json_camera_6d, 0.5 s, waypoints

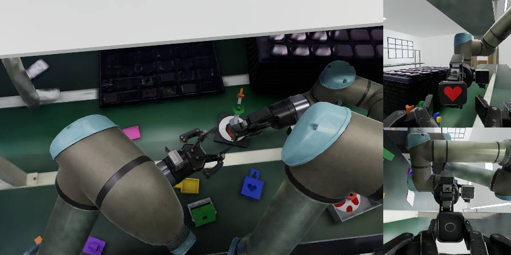R 124 11 885, -93 33 -16, 0 -43 -90, 39. L 84 34 878, 84 -50 24, 55 76 -36, 63. Camera 1024, 0 -43 -90
{"right": {"position": [0.124, 0.011, 0.885], "rotation": [0.365, 0.841, -0.399, 0.002, -0.429, -0.903], "gripper": 0.039}, "left": {"position": [0.084, 0.034, 0.878], "rotation": [0.001, -0.428, -0.904, 0.549, 0.756, -0.357], "gripper": 0.063}}

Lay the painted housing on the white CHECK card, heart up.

{"right": {"position": [0.124, 0.011, 0.885], "rotation": [0.364, 0.841, -0.399, 0.002, -0.429, -0.903], "gripper": 0.029}, "left": {"position": [0.108, 0.018, 0.882], "rotation": [-0.001, -0.427, -0.904, 0.547, 0.757, -0.358], "gripper": 0.063}}
